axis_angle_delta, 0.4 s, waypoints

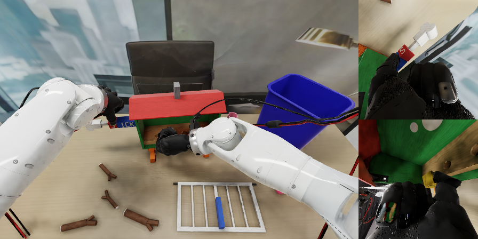R 549 51 113, 79 24 -57, 29 -96 0, 23, tips -21 -135 203, -16 -162 196, -21 -125 110, -6 -125 109, 8 -117 98. L 585 236 186, 1 3 -100, 99 13 1, 43, tips -24 116 208, -10 170 202, -19 123 108, -9 124 94, 8 116 92. Camera 166 -8 612, 69 1 -72, 1 -100 0

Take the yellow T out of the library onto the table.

right position: -2.8 -0.6 0.6; rotation: -0.38 0.81 0.44 0.4; gripper: 0.0; thumb: 0.0 0.0 0.0; index: 0.0 0.0 0.0
left rotation: -0.16 -0.85 0.51 0.1; gripper: 4.6; thumb: 0.0 0.0 0.0; index: 0.0 0.0 0.0
